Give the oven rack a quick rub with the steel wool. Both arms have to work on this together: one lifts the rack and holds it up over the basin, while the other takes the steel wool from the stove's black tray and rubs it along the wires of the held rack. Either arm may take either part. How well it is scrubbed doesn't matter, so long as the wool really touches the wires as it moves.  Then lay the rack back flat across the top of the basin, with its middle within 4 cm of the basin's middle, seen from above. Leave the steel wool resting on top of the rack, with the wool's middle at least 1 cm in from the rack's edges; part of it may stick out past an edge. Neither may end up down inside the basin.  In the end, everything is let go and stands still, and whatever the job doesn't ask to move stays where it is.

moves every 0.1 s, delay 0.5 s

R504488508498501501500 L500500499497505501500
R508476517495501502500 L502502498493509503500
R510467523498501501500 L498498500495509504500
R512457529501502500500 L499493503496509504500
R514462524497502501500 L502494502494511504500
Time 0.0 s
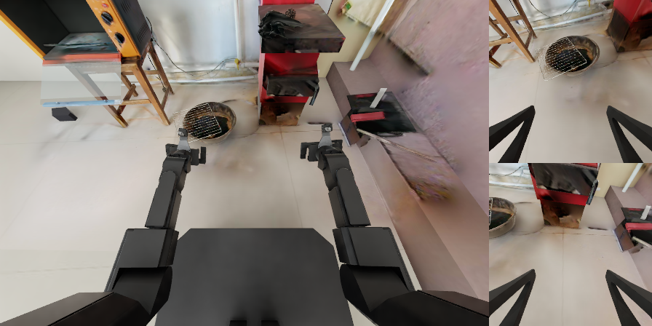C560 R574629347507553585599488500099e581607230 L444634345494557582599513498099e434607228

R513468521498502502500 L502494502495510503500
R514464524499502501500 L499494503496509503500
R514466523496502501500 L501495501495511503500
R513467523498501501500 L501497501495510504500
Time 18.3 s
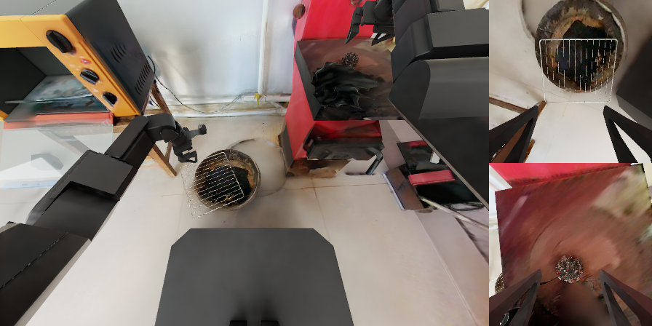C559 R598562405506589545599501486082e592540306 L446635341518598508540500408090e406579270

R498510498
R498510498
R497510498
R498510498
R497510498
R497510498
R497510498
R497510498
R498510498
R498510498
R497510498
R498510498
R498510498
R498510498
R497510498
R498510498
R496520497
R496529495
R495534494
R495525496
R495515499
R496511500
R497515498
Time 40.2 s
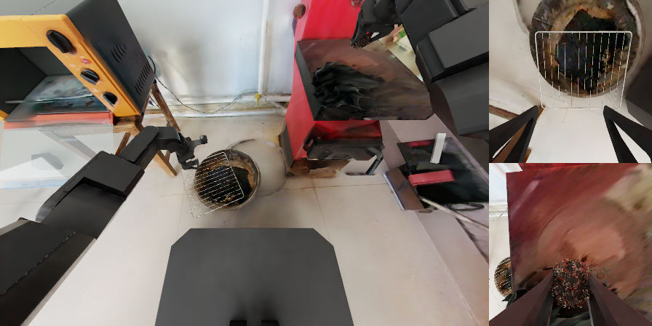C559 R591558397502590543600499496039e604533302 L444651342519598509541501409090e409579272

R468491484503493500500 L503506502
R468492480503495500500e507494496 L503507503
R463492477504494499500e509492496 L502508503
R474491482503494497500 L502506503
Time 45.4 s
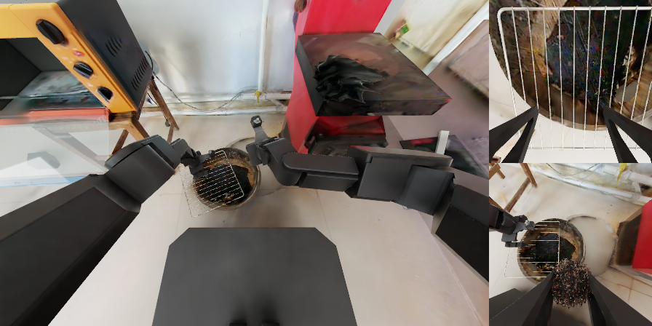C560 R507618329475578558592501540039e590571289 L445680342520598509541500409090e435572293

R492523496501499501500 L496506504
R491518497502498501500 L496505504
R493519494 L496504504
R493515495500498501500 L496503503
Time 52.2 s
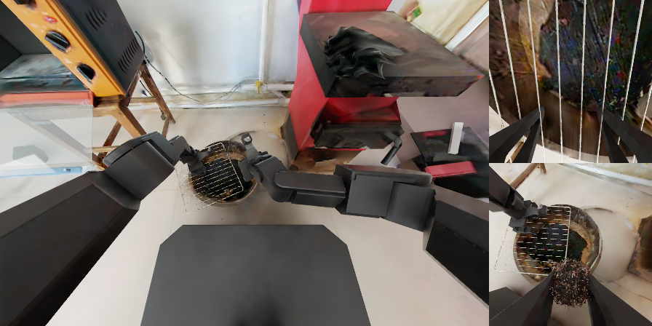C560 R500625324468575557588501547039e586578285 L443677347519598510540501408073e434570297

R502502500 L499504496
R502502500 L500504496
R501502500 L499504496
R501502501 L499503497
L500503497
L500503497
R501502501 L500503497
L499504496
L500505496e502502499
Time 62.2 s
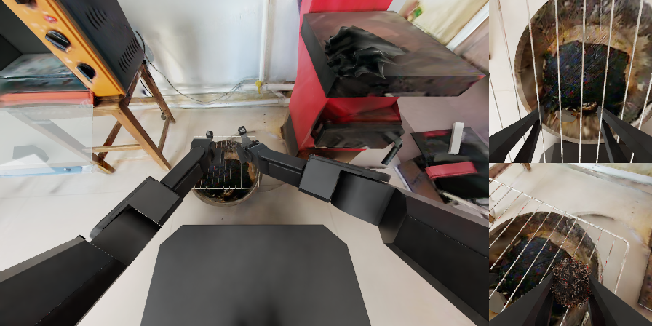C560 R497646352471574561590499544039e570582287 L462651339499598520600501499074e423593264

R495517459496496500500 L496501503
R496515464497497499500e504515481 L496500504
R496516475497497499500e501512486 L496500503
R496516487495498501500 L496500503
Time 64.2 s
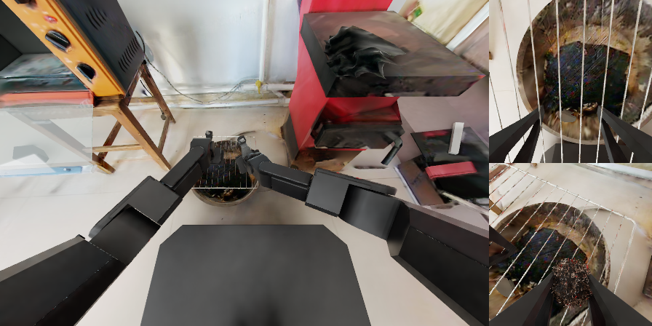C560 R495648344469574560588500547039e573585282 L461651339498598520600502500074e423593265

R500503497
R500504496 L501502500
R500504496 L501502500
R500504496 L501502500
R500504496 L501502500
R500504496 L501502500
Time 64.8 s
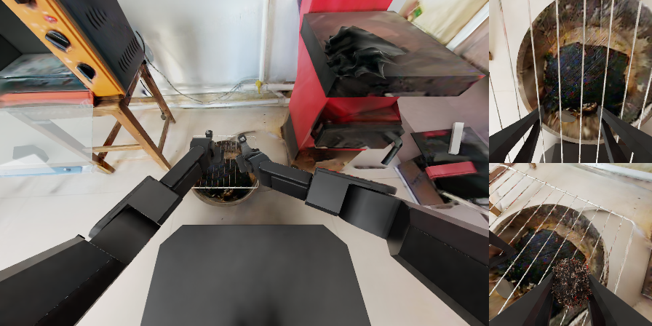C560 R496647345469574560589500546039e573585282 L461651340499598521600501500073e424593265

R500504496 L501502500
R499504496 L501502500
R499504496 L501502500
R501514486496499498500 L501517500
R502523477492499496500 L500532500
R499520478493498497500 L497529496497498500490
R494522472493497498500 L489533494496497502490
R496528468491498497500 L482539496497497503490
R498526470492498497500 L477537492495496504490
R501525473493498497500 L475537487495496504490
R502523477493499497500 L477535490496497504490
R503524476493499497500 L479536489495497504490
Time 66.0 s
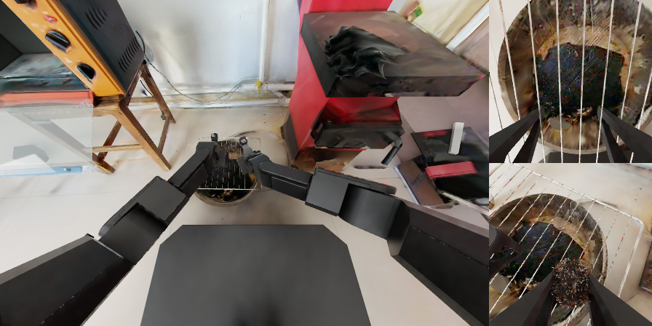C560 R498651342473578556589499546039e573586282 L468657342503597524600498496073e427594266

R501522477494499497500 L479531489495497503490
R500521482496499498500 L478524490496496503490
R499519487 L476521491497496504490
R500519488 L478519492497497504490
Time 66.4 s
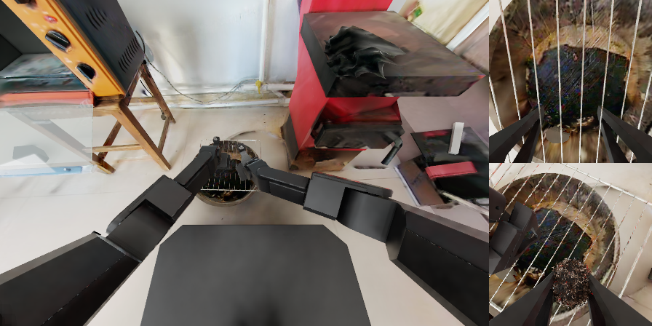C560 R497657335475584549589500546039e571587281 L467666342503597524600498497073e431595267

R501519488 L479519491497497504490
R501517488 L479516492497497503490
R501517487 L479516490496497503490
R500517488 L478516491497497504490
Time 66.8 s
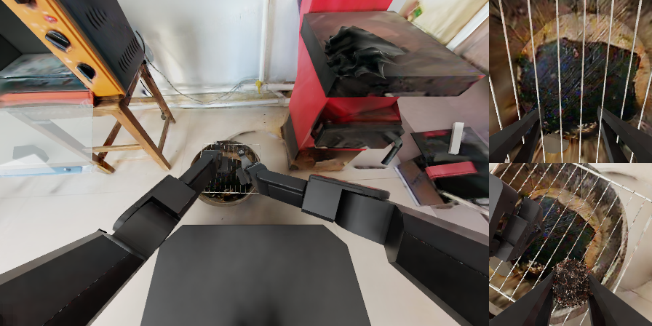C560 R497662333476586546588500547039e570588280 L467672342503597523600498497073e433595268

R500517488 L478515492497497504490
R500513488 L479514491497497503490
R501511488 L479512491497497503490
R501509488 L478512491497497504490
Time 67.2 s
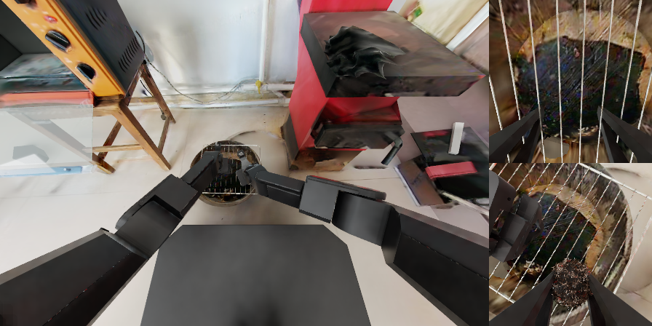C560 R497665333476586546588500547039e569589280 L467674342503597522600498497073e434595269

R501509488 L478512491497497504490
R500509488 L479512491497498504490
R500509488 L479512491497498504490
R500509488 L479511491497497504490
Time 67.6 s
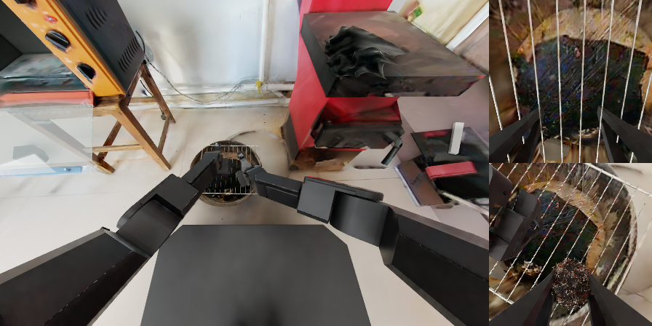C560 R497666333476586545588500547039e568589279 L467675342503597522600498497073e435595269

R500509488 L479512491497497504490
R500509488 L479512491497498503490
R501508491 L479511491497498503490
R500504495 L478511491497497504490
R501502498 L477511491497497504490
R501502499 L478512491498497504490
R501502499 L478511491498497504490
R501502499 L478512490497498504490
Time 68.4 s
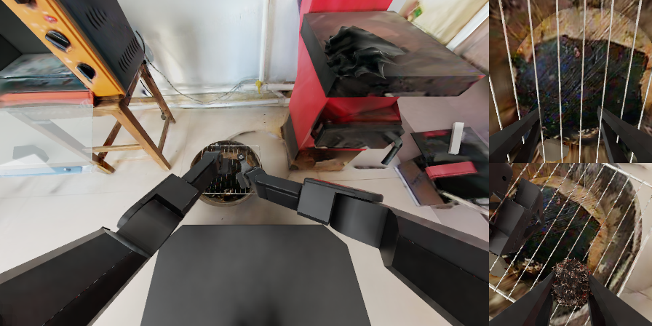C560 R497668330476587544588500547039e568590279 L467675342503597522600498497073e435594269

R501502499 L478512490497498504490
R501502499 L478512490497497504490
R501502499 L478512490497497504490
R501502499 L478512490497498504490
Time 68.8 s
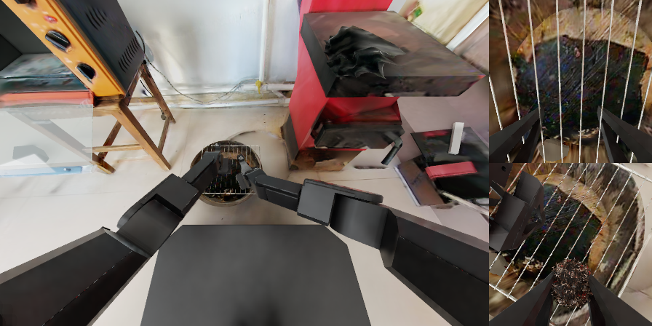C560 R497668330476587544588500547039e568590278 L467675342503597522600498497073e435594269

L479512490497498503490
L478512490497498504490
L477512490497497504490
L477512490497497504490
L478512490497497504490
L478512490497497504490
L478512490497498504490
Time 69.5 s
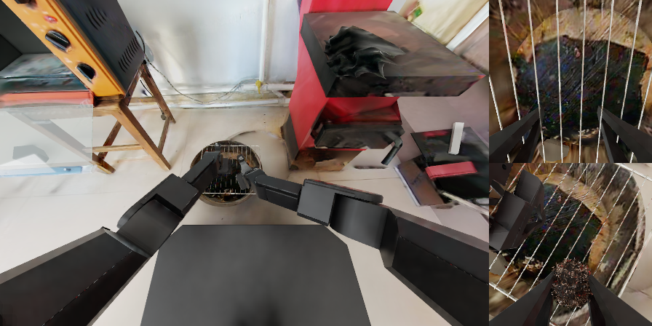C560 R497668330476587544588500547039e568590278 L467675342503597522600498497073e435594269

L478512490497498504490
L475513490497498504490
L472515489497498504490
L469515489497497504490
L467516488497496504490
L468518488497496504490
L468520488496497504490
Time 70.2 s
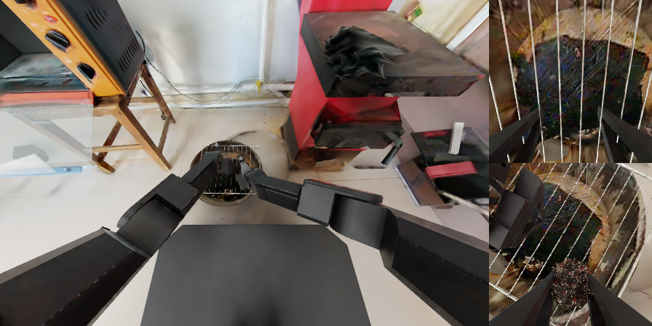C560 R497669329476587544588500547039e568590278 L467675342503597522600498497073e435594269

L468519487496497505490
L469517487496496505490
L471516486496496505490
L471516486496496504490
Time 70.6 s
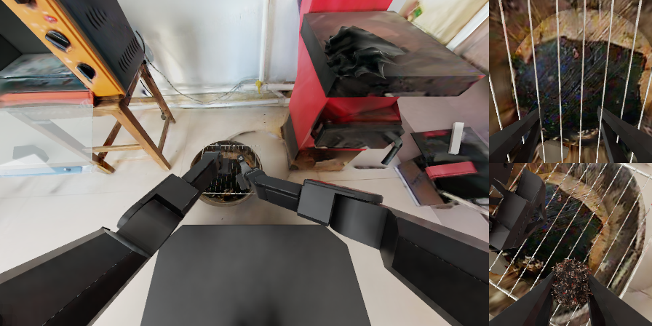C560 R497669329476587544588500547039e568590278 L467675343504597523600497496073e435594269

L471516486496497504490
L471516486496497504490
L471516485496497505490
L471516485496496505490
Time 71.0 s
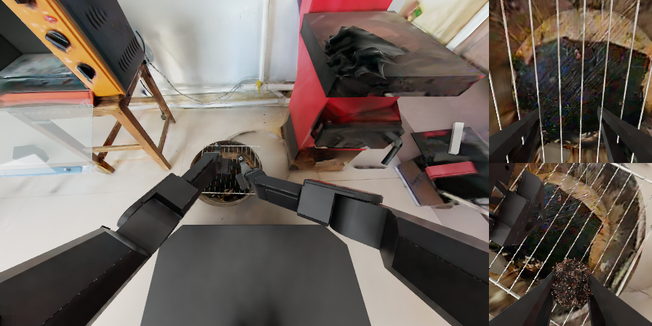C560 R497669329476587544588500547039e568590278 L467676343504597523600497496074e435594270

L472516485496497505490
L472516485496497504490
L472516485496497504490
L472516485496497504490
L472516485496497504490
L472516485496497505490
L472516485496497505490
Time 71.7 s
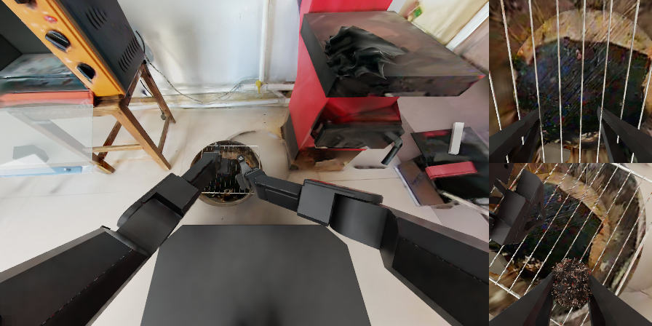C560 R497669329476587544588500547038e568590278 L467676343504597523600497496073e435594270

L472516485496497504490
L472516485496497504490
L472516485496497504490
L472516485496497504490
L472516485496497505490
L472516485496497505490
L472516485496497504490
L472516485496497504490
L472516485496497505490
L472516485496497505490
R500501500500500500532 L472516485496497504514
R500501500500500500532 L472516485496497504509
R500501500500500500521 L472516485496497505508
L471516485496496505500
L472516486496497504500
L472516485496497504500
L471516485496497505500
R500495500 L470510485496497505500
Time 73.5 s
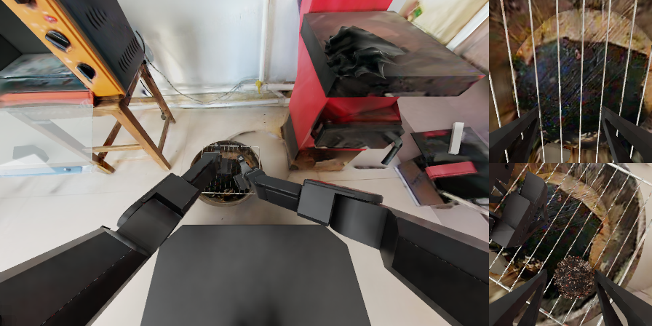C560 R497669329476587544588500547069e568590278 L467676343504597523600497496082e435594270

R500489500 L469504485496497505500
R499480501 L470496487497497504507
R500475503 L472493486497497504507
R499463506 L474485483497498504505
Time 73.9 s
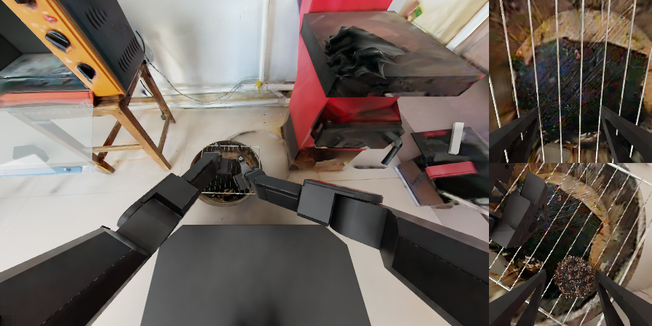C560 R497669329476587543588500547069e568590278 L467676343504597523600497496082e434594270

R498454507503499501500 L474477483498498505500
R496439504504498502500 L474465480499499504500
R495432498504498502500 L477459473499499504500
R493433488504498503500e517491505 L479459468500499504500
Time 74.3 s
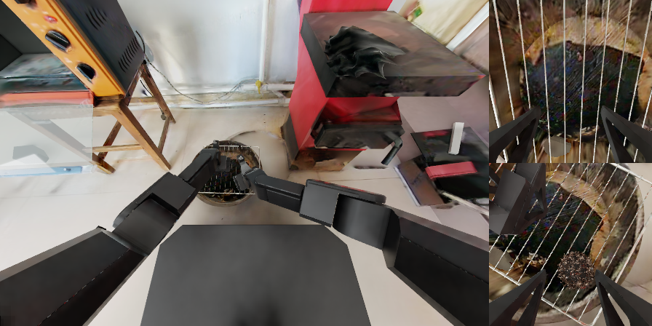C560 R498665327477588541588501547069e571589278 L465670344504598522600496498087e431594269

R492437482504498503500e513493504 L483462464
R492460488502498504500 L484483473499500503500
R495480500503498503500 L484503483499500504500
R502494508 L482516486496498504500
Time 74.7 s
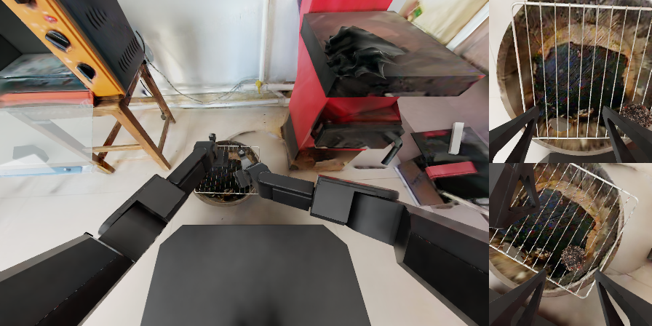C560 R499648324479589541589500545069e576586280 L463652340502598520600498499088e424594264

R503495509 L480519486496498505500
R503495508 L480518486496498505500
R503495508 L480518486496498505500
R503495509 L480518486496498505500
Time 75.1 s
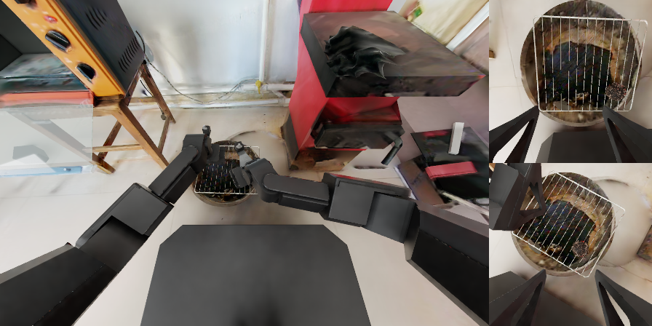C560 R496633318475588542588502548069e580585281 L464638334504597523600496498088e418593260

R503496509 L480518486496498505500
R503496509 L480518486496498505500
R504495508 L480518486496498504500
R503495508 L480518486496498504500
R503495508 L483516489496498504500
R503496508 L487512492497498503500
R503495509 L487512493497499503500
R503495508 L488511493497499503500
R503495509 L487511493497499503500
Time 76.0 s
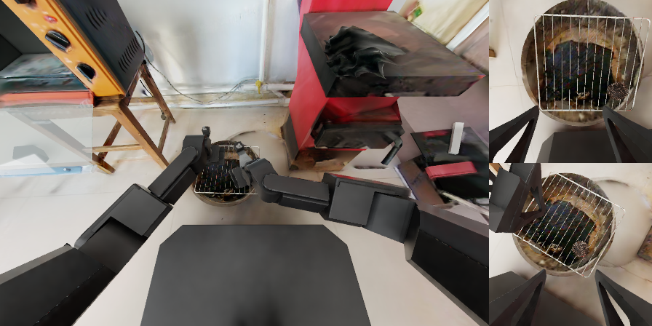C560 R497633318476588542588502547069e580585281 L462639333503597522600497499088e418593259

R503495508 L487511493498499503500
R503495508 L487511493498498503500
R503495509 L487511493497498503500
R503495508 L487512493497499503500
R503495508 L487512493497499503500
R503495508 L487511493498498503500
R503495509 L487511493498498503500
R503495509 L487511493497499503500
R502496507 L487512493497499503500
R501497505 L487512493497498503500
R501497505 L487511493497498503500
R501498504 L488511493498499503500
R501498504 L488511493498499503500
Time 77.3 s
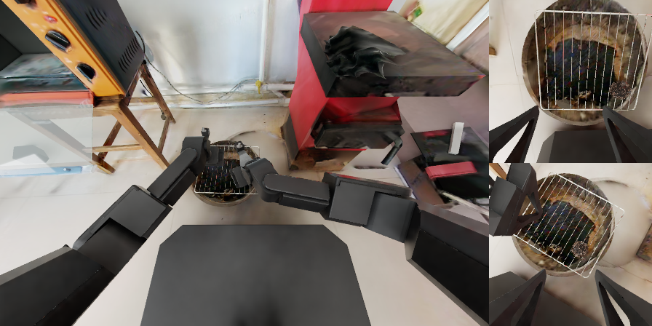C560 R497633319476587542588502547069e580584281 L462639333503597522600498499088e417593259

R501498504 L487511493497499503500
R501499503 L487512493497499503500
R501499502 L487512493497498503500
R501500502 L487511493498498503500
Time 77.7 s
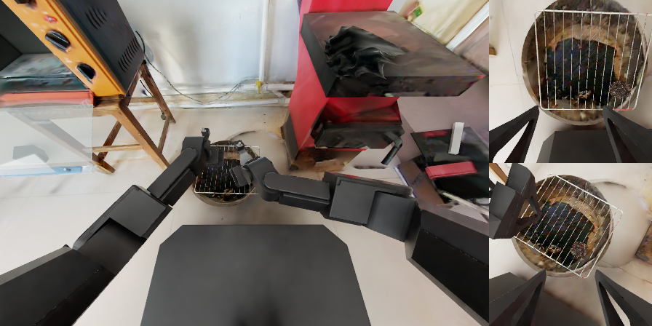C560 R497632319476587543588501547069e580584281 L462639333503597522600498499088e417593259

R501499502 L488511493498499503500
R501500502 L487511493497499503500
R501499502 L487512493497498503500
R501499502 L487512493497498503500
R501499502 L487511493498499503500
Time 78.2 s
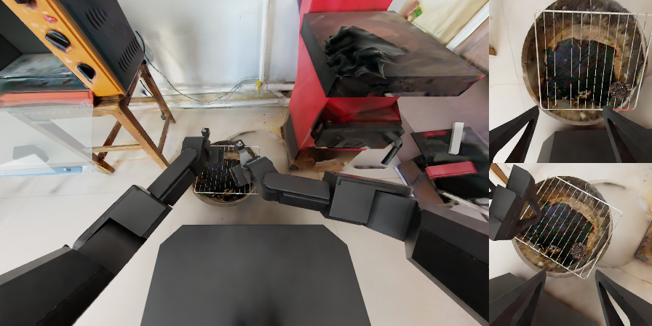C560 R497632319476587543588501547069e580584281 L462639333503597522600498499088e417593259

R500499502 L488511493498499503500
R500499503 L487511493497499503500
R500499502 L487512493497498503500
L487512493497498503500
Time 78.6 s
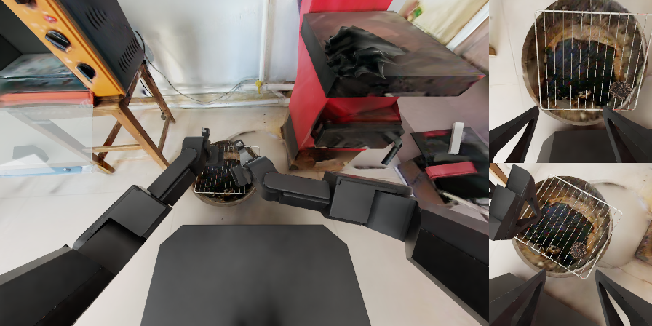C560 R497632319476587543588501547069e580584281 L462639333503597522600498499088e417593259

L487511493498499503500
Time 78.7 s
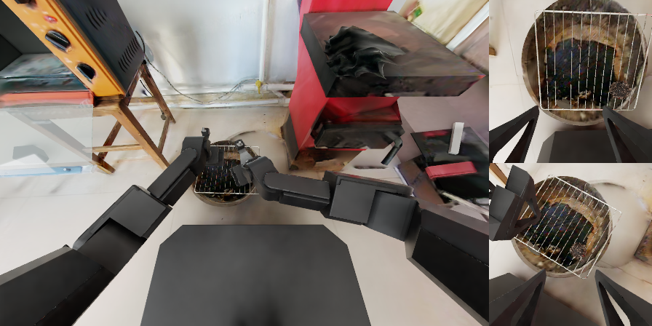C560 R497632320476587543588501547069e580584281 L462639333503597522600498498088e417593259

done
